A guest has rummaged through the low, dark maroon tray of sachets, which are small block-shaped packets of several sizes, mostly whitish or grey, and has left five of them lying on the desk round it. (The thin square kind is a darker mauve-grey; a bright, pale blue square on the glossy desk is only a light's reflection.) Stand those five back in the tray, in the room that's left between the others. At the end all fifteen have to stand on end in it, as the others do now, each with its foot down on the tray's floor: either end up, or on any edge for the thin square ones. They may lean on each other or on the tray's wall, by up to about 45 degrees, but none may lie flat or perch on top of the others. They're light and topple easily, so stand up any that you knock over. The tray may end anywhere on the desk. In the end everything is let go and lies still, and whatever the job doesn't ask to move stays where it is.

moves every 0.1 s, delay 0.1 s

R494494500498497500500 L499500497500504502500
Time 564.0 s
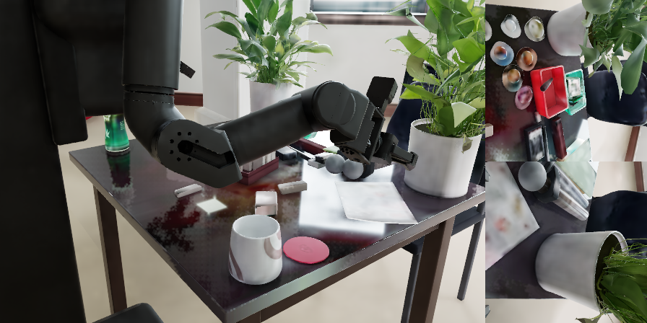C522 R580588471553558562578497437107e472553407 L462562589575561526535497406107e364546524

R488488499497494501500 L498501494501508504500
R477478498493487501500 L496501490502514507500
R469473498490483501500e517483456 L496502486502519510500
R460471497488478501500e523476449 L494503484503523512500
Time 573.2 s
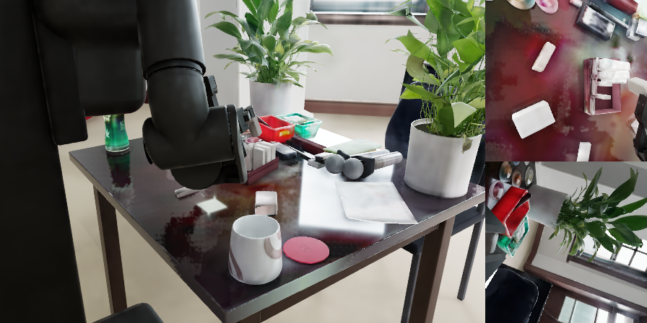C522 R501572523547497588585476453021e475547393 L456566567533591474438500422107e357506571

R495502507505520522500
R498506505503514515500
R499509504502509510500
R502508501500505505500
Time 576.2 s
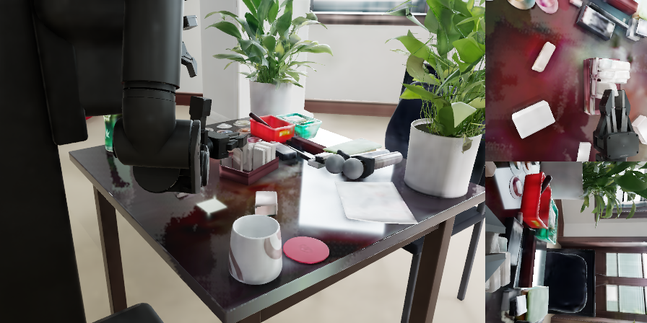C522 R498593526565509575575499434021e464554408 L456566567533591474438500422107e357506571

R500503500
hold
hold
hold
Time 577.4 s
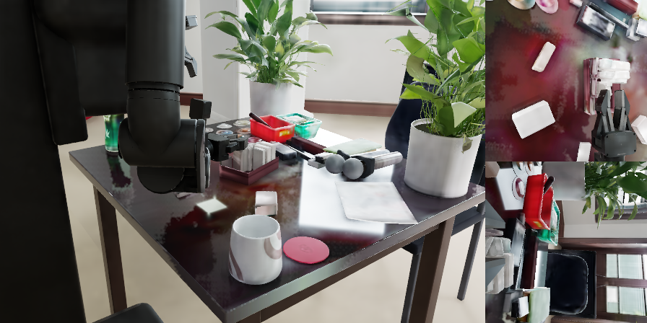C522 R498591526565510575576499435031e466553405 L456566567533591474435502424107e358504573

R503469495499498500500 L505503498506516500500
R505461490496496501500 L506504497508522499500
R514461475488489502510 L507506497510526499487
R520465463482483503510 L508508496511528500487
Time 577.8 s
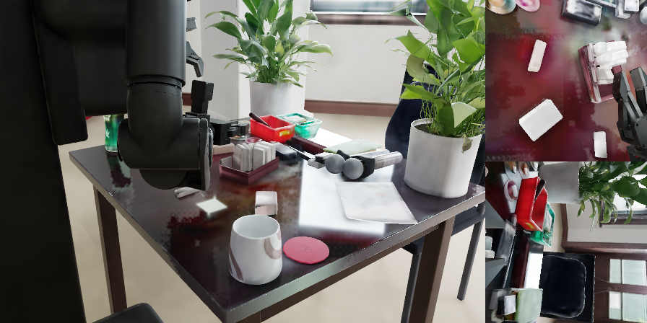C522 R501580520555523580583494445036e475546392 L460567565527593475414511450100e366490580

R526470455479481503531 L508509498512529500478
R524473456479480503526 L505510501514529501486e550439520
R526478456479479502540 L506513496512529500480
R528481456479479501528 L508513494511530500486
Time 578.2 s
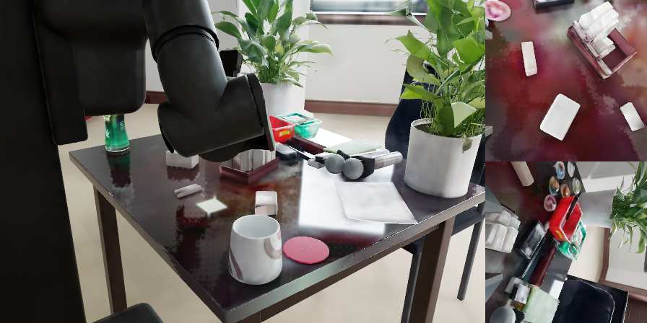C522 R507573504530549582595489471071e494529376 L463570565520596482403518487080e381471588

R530482456478480500536 L508514495511529500480
R530484456478480500522e545428488 L509515495511529500486
R531487457478480500514e537428495 L509516495511529499485
R531490456478480501500 L510517495511529499491
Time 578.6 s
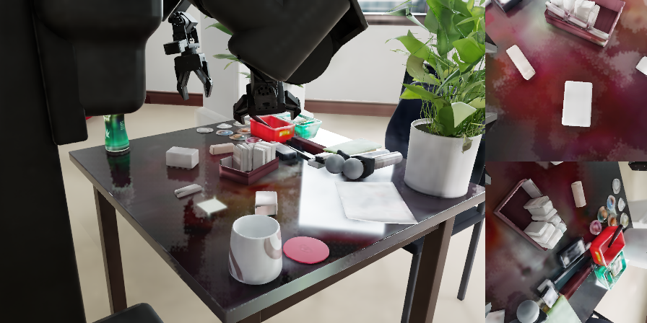C522 R517569483500577564599492510107e513500369 L468577563516598492409518537056e401464589

R531492459480482501500 L509520495511529500495
R529494463481484501500 L510521495511529500500
R521496473486488500500e503496502 L509524494511529499500
R516494484491492500500 L509525494511529499500
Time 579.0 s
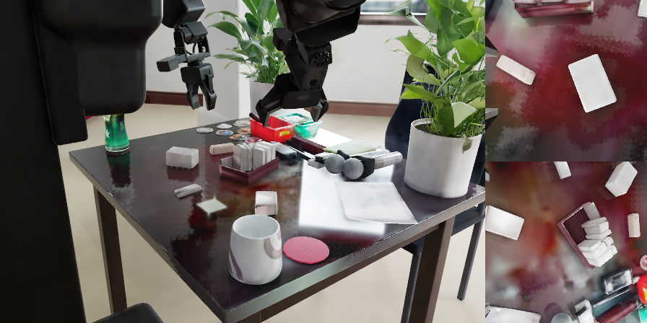C522 R525567469487589544595499531107e519487370 L472584562516599501429511569054e417463588

R508497492496496500500 L507527495510526500500
R504498500 L507528495509524500500
L504526496506517500500
L502523497503511500500e516517497
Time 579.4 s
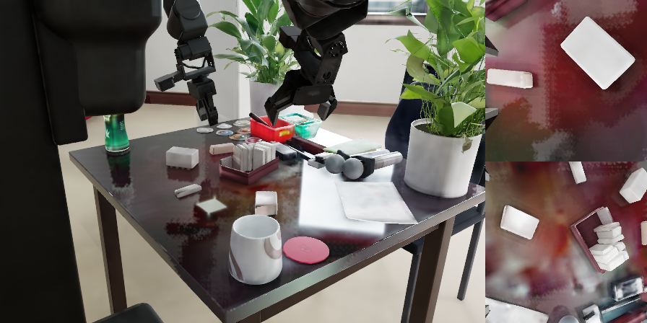C522 R526567467485590540594500534107e519487370 L475594560519598508456501590054e430466585

R502499500 L500513499501505500500e506512500
R502499500 L500505499
hold
hold
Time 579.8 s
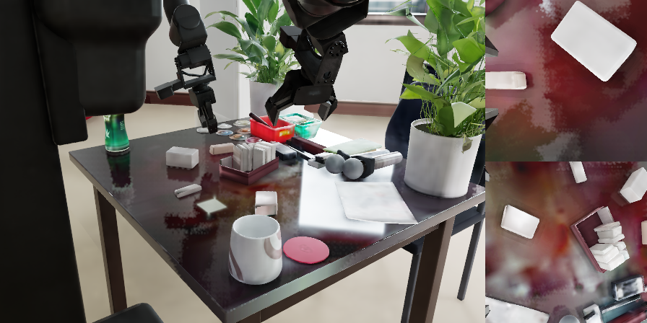C522 R527567467486590540594500534107e519487370 L475597560519598509460500592054e433470585

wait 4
Re499505500 L500511499500500500493
Re499505500 L500521499500500500493
L499530498500500500491
L499534499500500499495
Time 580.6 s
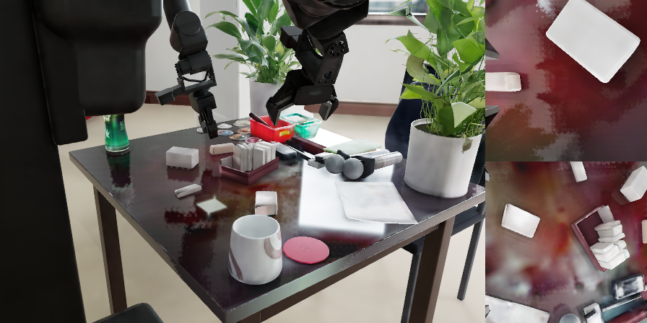C522 R527567467486591540594500534107e519488370 L476604560520598509460500592046e436474584

L498530499
L497524499
L500515500
L500509500
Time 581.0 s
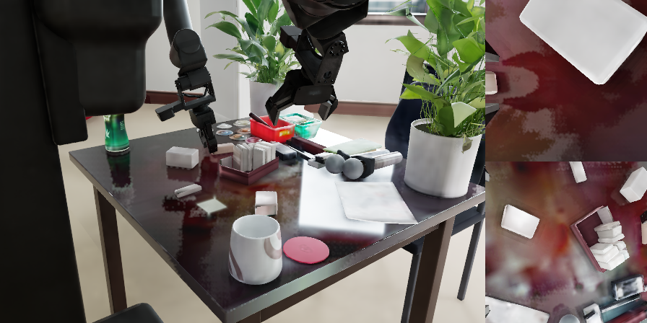C522 R527567467486590540594500534107e519488370 L475614560520598508460500592044e438482583

L501504500500500500474
L500502500500500500474
L500500500500500500482
L500500500500499500494
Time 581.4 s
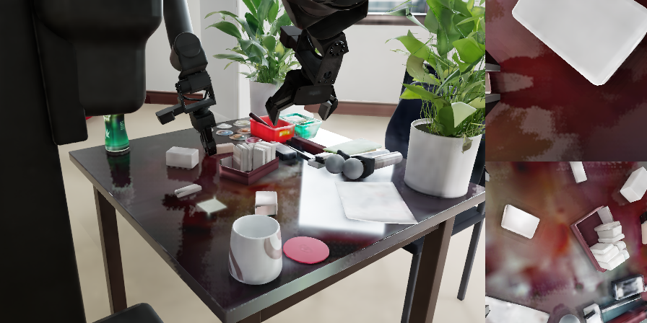C522 R527567467486590540594500534107e519488370 L475615560520598508460500592023e439484583

L500500500500499500494
L500500500500500500495
L500500501500500500505
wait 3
Re499505500 L500490500
Re499505500 L500481500
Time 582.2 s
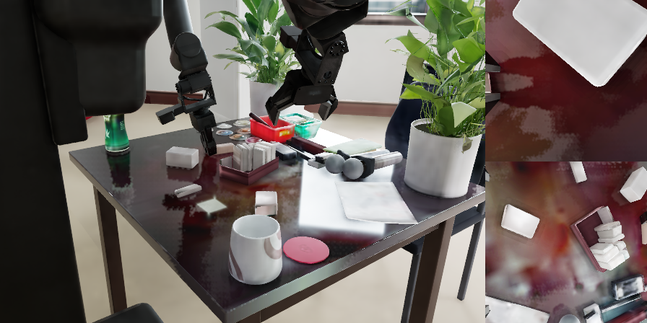C522 R527567467486591540594500534107e518488370 L475614560520598508460501592023e437481583

L502465495494494501500
L504454490488489501500
L512448484481483500500
L512449480476479501500
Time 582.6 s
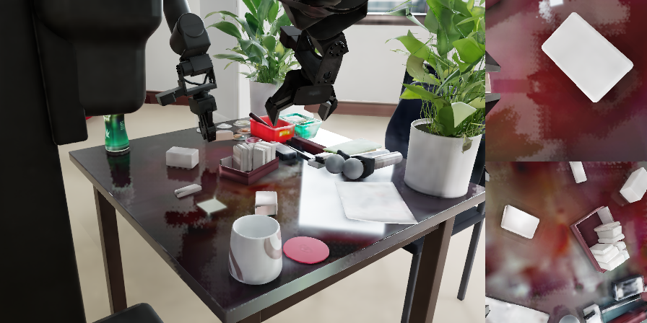C522 R527567467485590540594500534107e518489370 L476598555516598494446514583023e430473586

L514456480475478501500
L514462481475478501500
L513469480475478502500
L512472480475478502500
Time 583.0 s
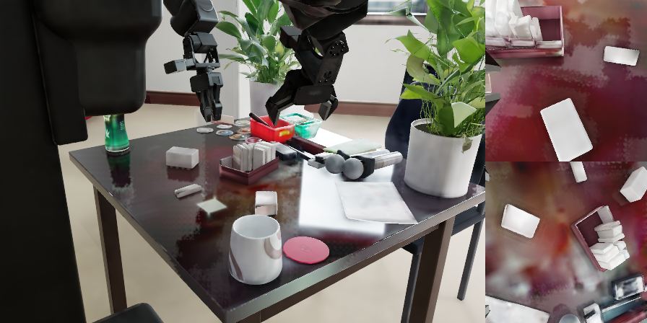C522 R527567467486590540594500534107e518489370 L481581545521590461421539547022e418470590

L511477480475478502500
L510480480475478503500
L509484480475478503500
L509486479474478502500
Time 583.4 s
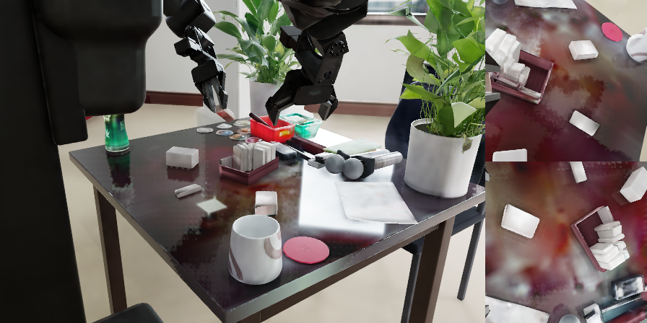C522 R527567467486590540594500534107e518489370 L485573537532575442411545509022e411475591

L508489479474478503500
L507491479474478503500
L507494478475479503500
L506496477474479504500
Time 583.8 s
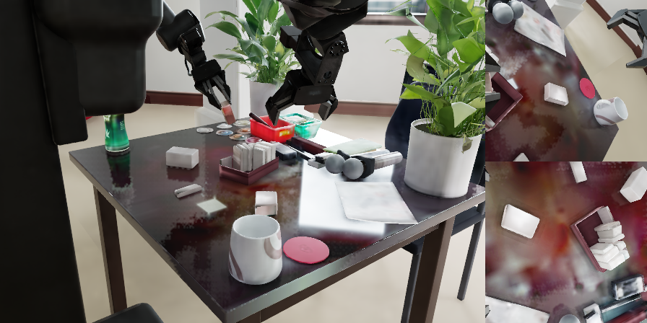C522 R527567467486590540594500534107e518489370 L489568528554549431416534459022e406485592

L507499476473479504500
L506502476474478503500
L505508478476480503500
L504510478477483503500
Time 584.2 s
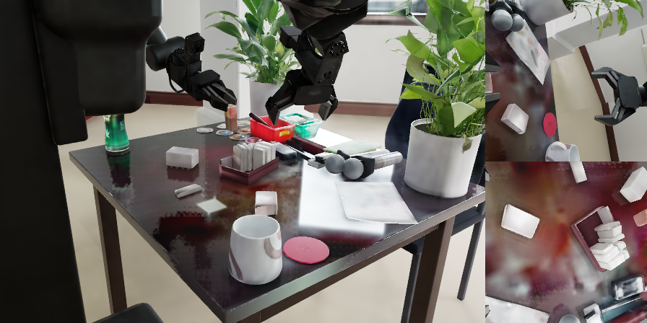C522 R527567467486590540594500534107e518489370 L493569520573527437433511427022e407497590

L503516484484488503500
L500519489491493502500
L500512495496497501500
L500504497
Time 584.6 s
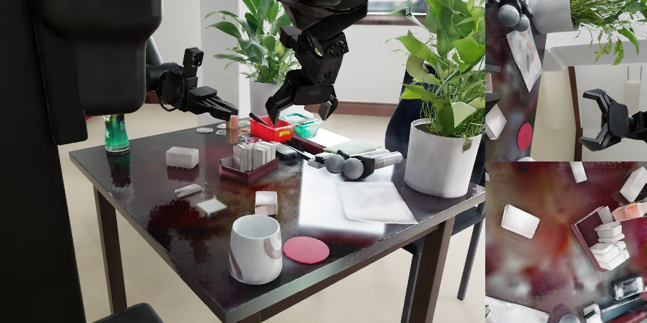C522 R527567467486590540594500534107e518489370 L493574517578522442440500420022e409505588

hold
hold
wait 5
L500503501500503499500
L499505502500505499500
